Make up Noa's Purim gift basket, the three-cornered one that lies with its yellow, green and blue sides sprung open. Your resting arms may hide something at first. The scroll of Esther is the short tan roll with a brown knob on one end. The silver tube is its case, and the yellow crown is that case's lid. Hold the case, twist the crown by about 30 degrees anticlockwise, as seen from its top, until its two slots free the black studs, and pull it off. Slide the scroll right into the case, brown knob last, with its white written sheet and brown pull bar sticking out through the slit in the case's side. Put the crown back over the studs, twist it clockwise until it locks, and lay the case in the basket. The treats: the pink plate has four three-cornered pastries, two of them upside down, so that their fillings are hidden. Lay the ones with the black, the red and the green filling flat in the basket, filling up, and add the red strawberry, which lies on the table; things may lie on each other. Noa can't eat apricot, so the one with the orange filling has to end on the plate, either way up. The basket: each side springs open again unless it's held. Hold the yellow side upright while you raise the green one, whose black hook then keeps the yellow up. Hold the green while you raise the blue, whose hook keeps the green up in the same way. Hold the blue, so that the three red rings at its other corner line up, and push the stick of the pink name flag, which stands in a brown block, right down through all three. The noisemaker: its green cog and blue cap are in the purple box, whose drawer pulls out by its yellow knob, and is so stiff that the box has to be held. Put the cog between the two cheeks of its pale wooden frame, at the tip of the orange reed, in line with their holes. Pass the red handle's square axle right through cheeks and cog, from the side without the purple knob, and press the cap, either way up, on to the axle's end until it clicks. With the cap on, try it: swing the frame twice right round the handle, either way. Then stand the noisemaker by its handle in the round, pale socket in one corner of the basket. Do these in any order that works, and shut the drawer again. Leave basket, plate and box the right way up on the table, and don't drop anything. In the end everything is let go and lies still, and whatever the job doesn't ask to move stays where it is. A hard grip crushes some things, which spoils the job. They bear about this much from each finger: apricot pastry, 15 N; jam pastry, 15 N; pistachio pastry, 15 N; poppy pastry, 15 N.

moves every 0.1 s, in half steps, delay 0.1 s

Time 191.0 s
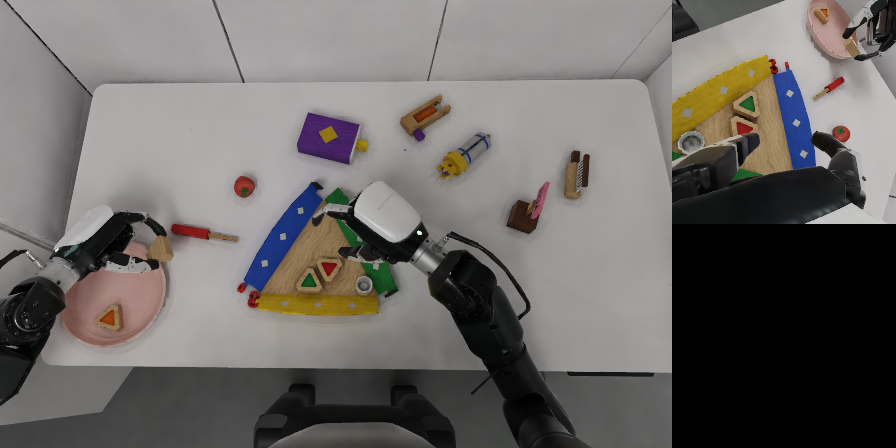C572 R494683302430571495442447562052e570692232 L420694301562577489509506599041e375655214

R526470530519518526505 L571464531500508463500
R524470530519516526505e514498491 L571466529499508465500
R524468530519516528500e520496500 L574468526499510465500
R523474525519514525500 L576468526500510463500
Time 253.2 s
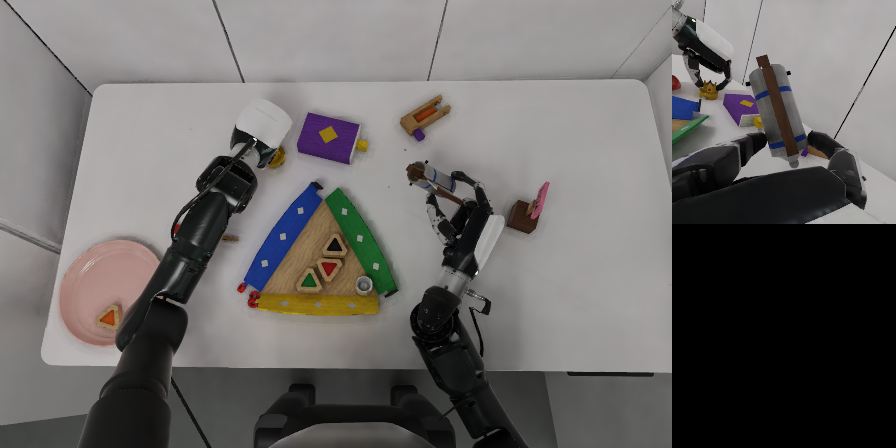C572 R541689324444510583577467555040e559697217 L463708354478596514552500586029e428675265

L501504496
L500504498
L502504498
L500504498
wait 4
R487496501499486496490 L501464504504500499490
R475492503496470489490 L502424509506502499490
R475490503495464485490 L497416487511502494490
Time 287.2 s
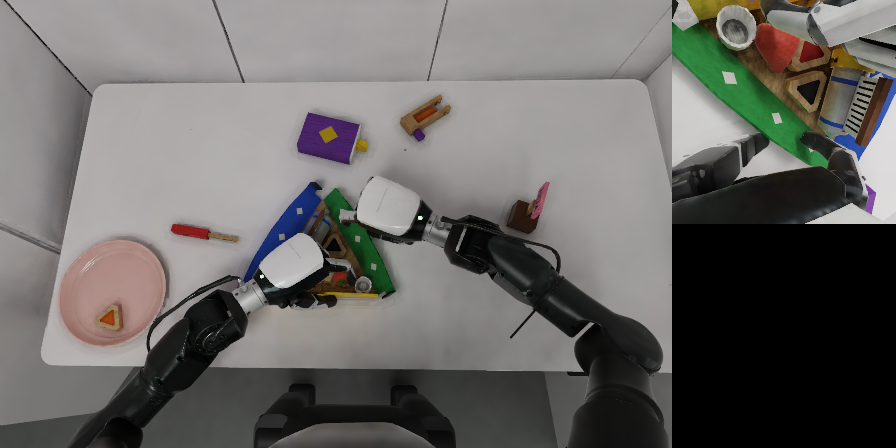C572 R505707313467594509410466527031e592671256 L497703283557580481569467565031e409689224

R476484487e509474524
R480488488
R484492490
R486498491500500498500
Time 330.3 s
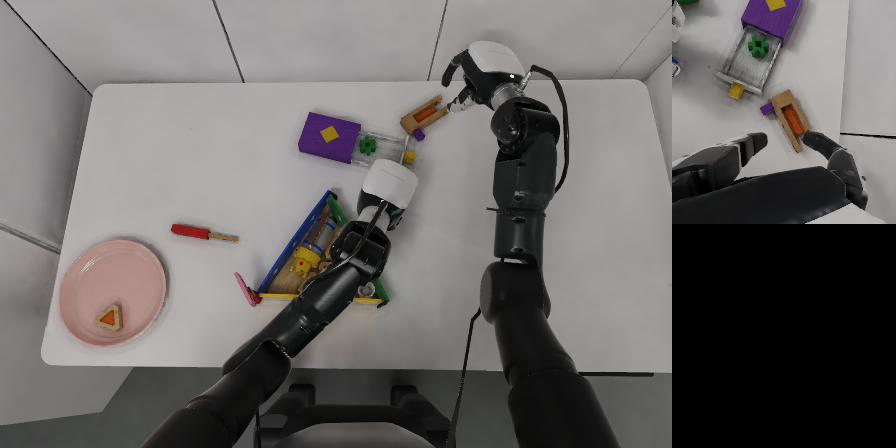C572 R547688369459591504490491599035e559667275 L522712322499600501552500586018e465687251

L503516496
L500508500500502500528
L500502502500502500528
L500500500500502500515
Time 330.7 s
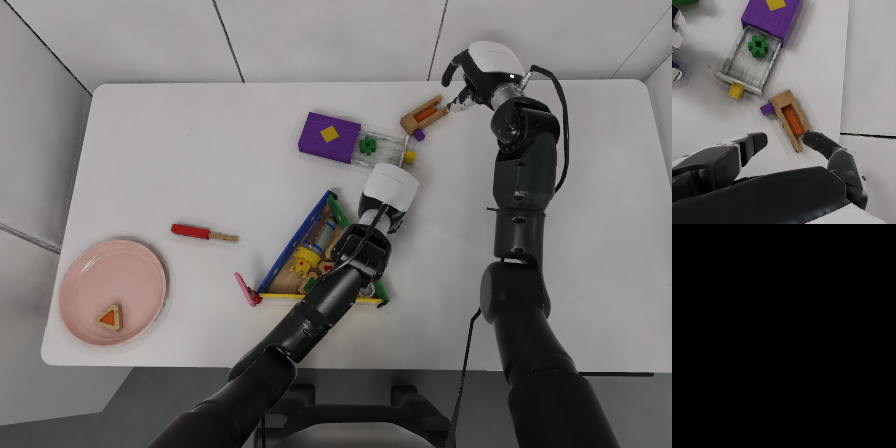C572 R547688369459591504490491599035e559667275 L523714321499600500552500586026e467687249

L498500502500500500505
hold
hold
hold
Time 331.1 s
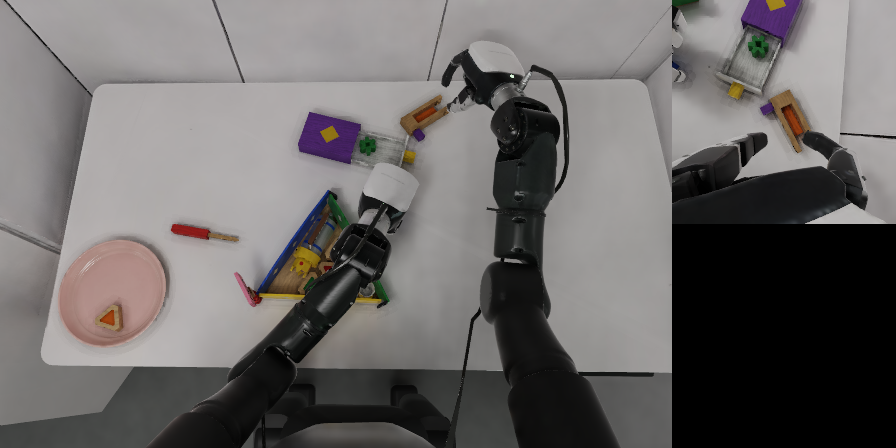C572 R547688369459591504490491599035e559667275 L523714321499600500552500586034e467687249

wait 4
R494508501503494486506 L501448506507502497500
R489514504508488473506 L501394515514502493500
R483516505509484469507 L497386495519506488500
R483520503507482469506 L490404471520510484500
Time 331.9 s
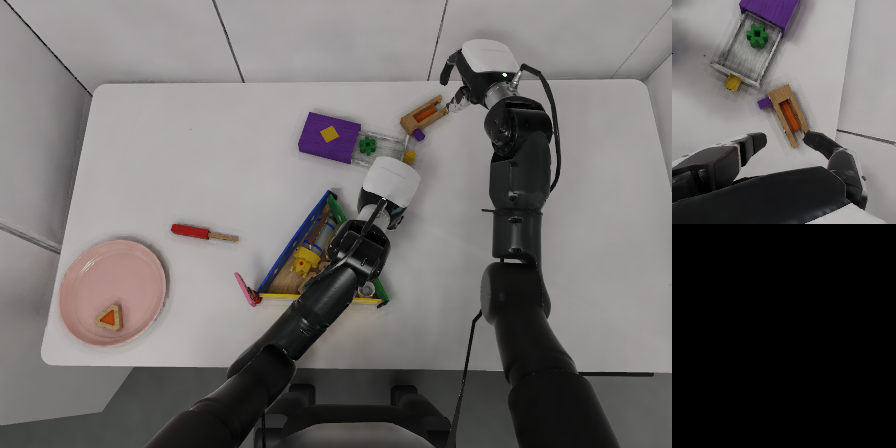C572 R546689370470595506484488598037e559667275 L523703321503600504553495585034e466687249

R483522503505482468507 L486422458522512482500e474526466
R485520503505484468506 L486424460525512479500e473526462
R485520503507484469507 L489418463527512477500
R485516505507482469506 L485416466527510477500
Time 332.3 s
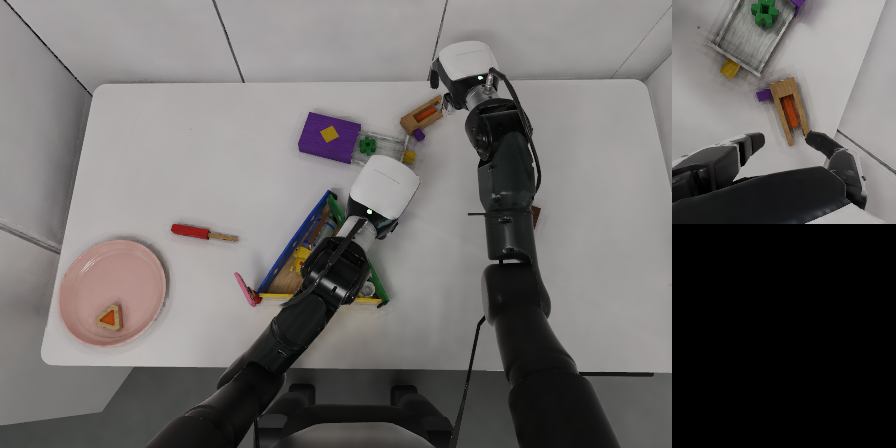C572 R544693371490599508471489595041e559667275 L522686315517597520558474577034e462690246

R483518503507482469507 L482416468527510477500
R485518503507484469507 L482416468528510475500
R483518503507484469508e511492504 L482416470527510477500
R479518502504484470506e513492507 L484418468527510479500
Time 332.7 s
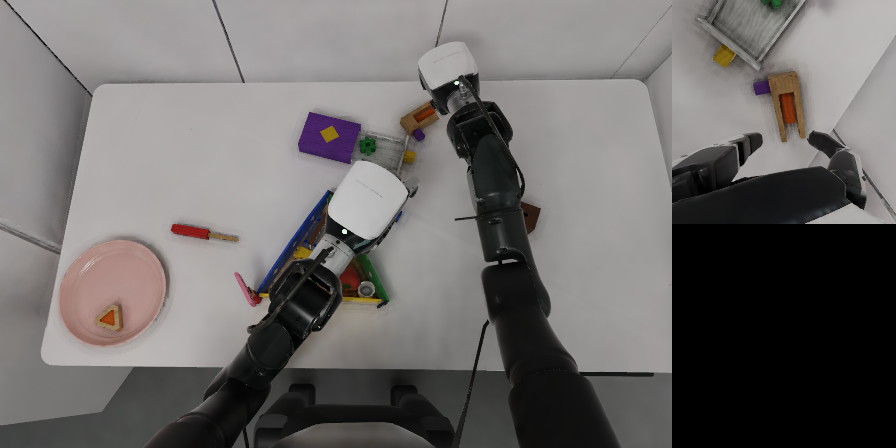C572 R541696372511599513458492591047e559667275 L520668309535587535557450566034e456693242

R485516503506484471506 L486420468527510479500
R489512506505486475506 L486422470525510477500
R491520502502490480506 L481434475521508478500
R494524501501494484505 L477442481517508479500
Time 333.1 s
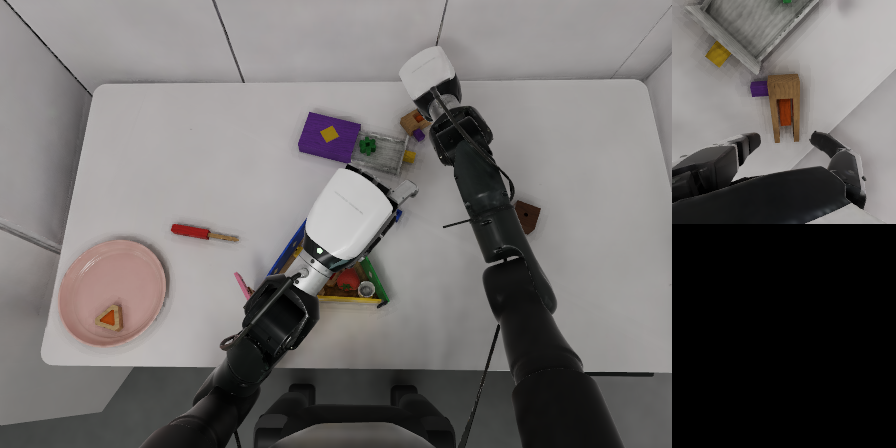C572 R539699373527594519449498586050e560666276 L518652303551572546552431551034e452694241

R494530499500496490500 L472454488508506479505
R492534498501496494500 L468462495503502478505
R494530499503496495500 L465474501497502477505
R496524501 L464484505492502478505
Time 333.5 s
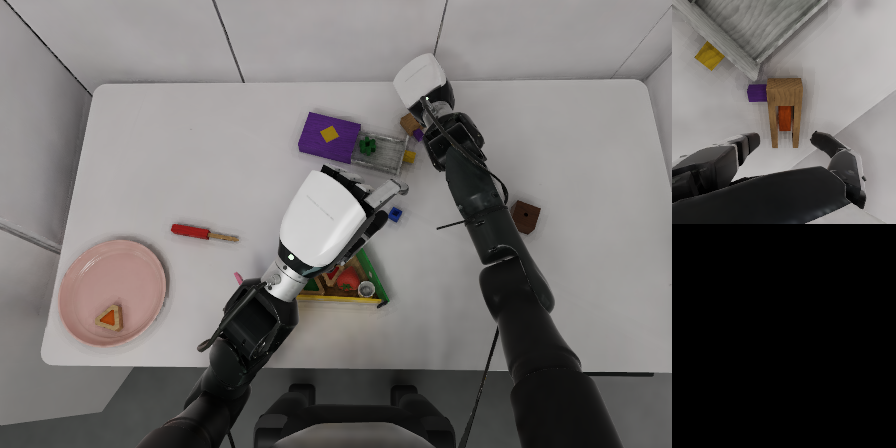C572 R539704373533592521446500584051e559666276 L514643300564561547543421544036e448694240

R496516499e504496503 L456500515486500481506e490508481
R496508497 L455510519482500480505e492508480
L450520524475498481506
R502496502 L449530528471500482505
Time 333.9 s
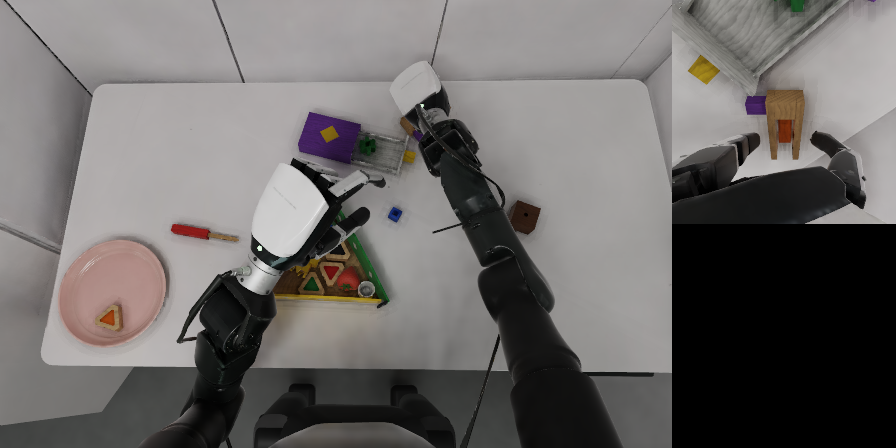C572 R538707372534592521445501584051e559666276 L507642301574554539532420551039e446695237

R500496502 L446536532467500481506
R500496502 L446540532465498482506e495506485
L446540532465498482507e503504486
L447536530465498480506
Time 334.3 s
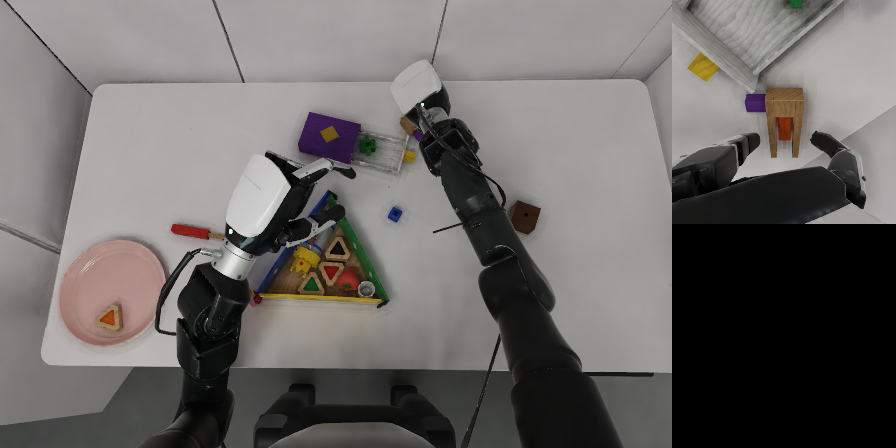C572 R538707373534592521445501584051e559665276 L498648306582551526523429566043e443696234

L447536530465500480506
L447536530467500481505
L446536532467498483506e504500501
L449534528467500483506e511500504
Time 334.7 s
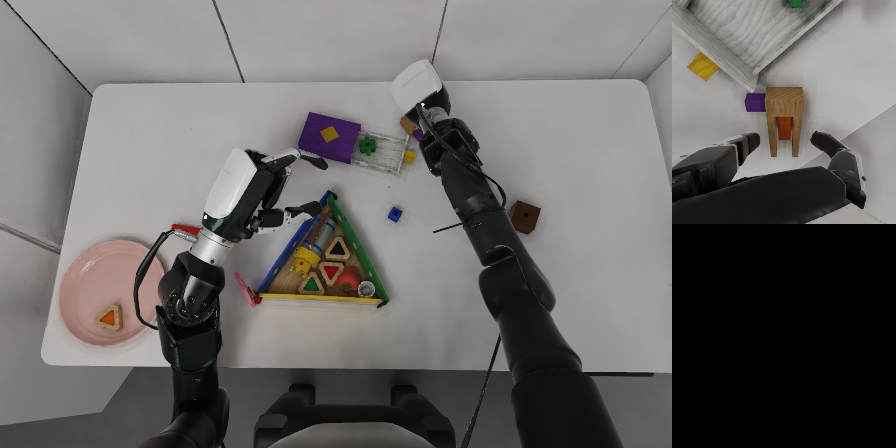C572 R538707373534592521445501584051e559665276 L489654311589544514516443580047e442696234

L458524526472500480506
L462518525475500482505
L467518522479500485505
L469518520480500488505
